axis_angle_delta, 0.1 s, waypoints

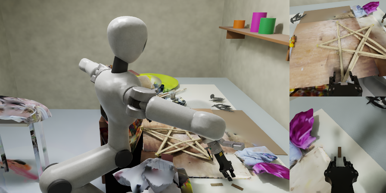R 411 -423 37, 21 -58 -79, -94 -33 -1, 30. L 320 220 110, 43 -31 -85, -57 -82 1, 59. Camera -434 -1036 818, 46 82 -35, 87 -49 0

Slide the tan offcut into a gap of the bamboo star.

right position: 0.1 -0.8 -1.9; rotation: 0.46 0.55 0.69 0.6; gripper: 3.0
left position: 0.0 -0.1 0.0; rotation: 0.49 -0.42 -0.76 0.1; gripper: 6.0
